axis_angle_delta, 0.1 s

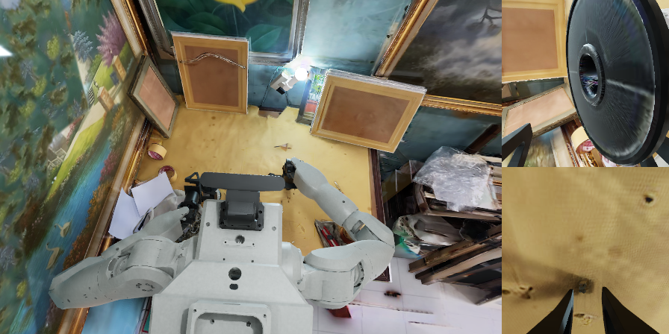R 509 -182 18, 1 -1 -100, 100 4 1, 25. L 444 244 137, 92 0 -38, -38 -1 -92, 89. Camera -123 -29 1325, 49 3 -87, 7 -100 1

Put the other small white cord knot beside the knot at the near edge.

right position: -0.4 0.3 -1.0; rotation: 0.31 0.64 0.71 1.1; gripper: 2.6
